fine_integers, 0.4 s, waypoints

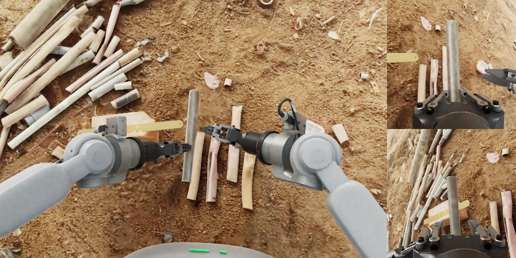R 460 29 237, 32 67 -67, 0 -71 -71, 47. L 430 83 191, 35 -60 -72, -2 -77 63, 17. Camera 125 35 1239, 32 3 -95, 11 -99 0
45980,2931,23680,-23289,1580,-3891,4698,43047,8252,19054,24196,1252,4422,1683

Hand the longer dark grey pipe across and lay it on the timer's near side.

46123,3178,23430,-23387,1552,-3763,4576,43132,7545,19274,24136,1425,4445,0
